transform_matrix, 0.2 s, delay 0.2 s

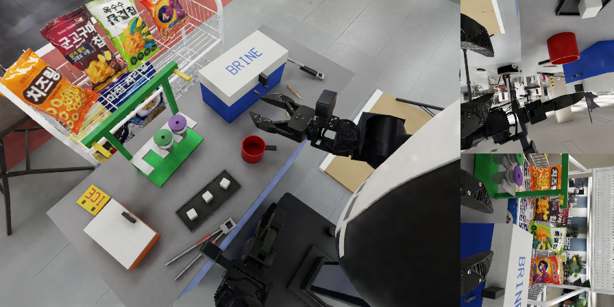R 392 -163 149, 98 6 -19, 6 -100 4, 59. L 185 16 92, 19 -97 -13, -15 -16 98, 59. Camera 197 207 704, 26 -33 -91, -79 -62 0
right matrix: 0.186 0.064 0.981 0.392 0.050 -0.997 0.056 -0.163 0.981 0.039 -0.188 0.149; gripper: 0.059
left matrix: 0.970 -0.149 0.194 0.185 0.171 -0.157 -0.973 0.016 0.175 0.976 -0.127 0.092; gripper: 0.059

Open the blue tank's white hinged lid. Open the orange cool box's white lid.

right matrix: 0.323 -0.112 0.940 0.389 -0.029 -0.994 -0.109 -0.257 0.946 0.008 -0.324 0.150; gripper: 0.040
left matrix: 0.858 -0.244 0.452 0.248 0.287 -0.502 -0.816 0.089 0.426 0.829 -0.361 0.092; gripper: 0.040
